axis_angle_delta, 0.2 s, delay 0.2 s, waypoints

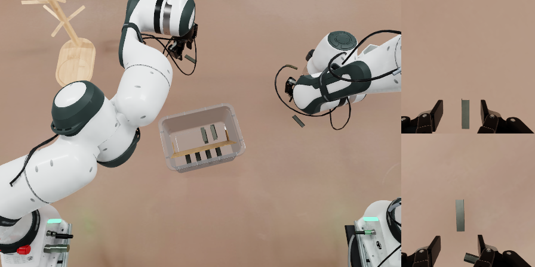R 400 -307 33, 0 2 -100, -57 -82 -1, 55. L 614 87 32, 0 0 -100, 80 -60 0, 56. Camera -93 20 1037, 36 1 -93, -1 -100 -1

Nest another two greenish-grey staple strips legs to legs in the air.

right position: 0.2 -0.1 -1.7; rotation: -0.98 -0.19 -0.06 0.6; gripper: 5.6
left position: 0.7 0.2 -1.7; rotation: -0.64 0.04 -0.77 0.5; gripper: 5.6
